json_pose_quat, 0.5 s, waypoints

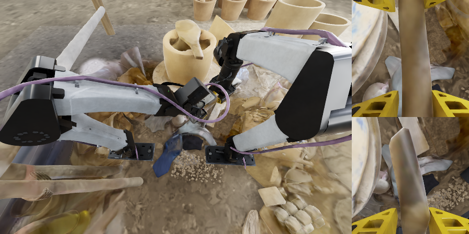R 234 -164 302, -4 3 -100, -77 -64 2, 29. L 173 -86 287, 37 -51 -77, -81 -58 0, 30. Camera -97 -8 737, 46 5 -89, 5 -100 -3
{"right": {"position": [0.234, -0.164, 0.302], "rotation": [0.002, -0.906, 0.423, 0.026], "gripper": 0.029}, "left": {"position": [0.173, -0.086, 0.287], "rotation": [0.153, 0.838, -0.430, 0.299], "gripper": 0.030}}

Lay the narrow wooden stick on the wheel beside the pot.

{"right": {"position": [0.235, -0.162, 0.302], "rotation": [0.006, -0.906, 0.423, 0.026], "gripper": 0.066}, "left": {"position": [0.171, -0.087, 0.288], "rotation": [0.157, 0.836, -0.433, 0.298], "gripper": 0.024}}
